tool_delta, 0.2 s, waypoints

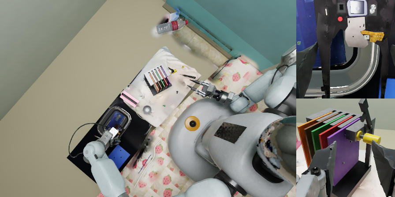R 246 1064 203, -89 16 44, 44 1 90, 34. L -216 1198 -103, 16 96 21, 79 0 -61, 70. Camera 1286, 0 99 10, 100 0 0

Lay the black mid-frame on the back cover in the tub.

R500500500500500500501 L518480509501499493460
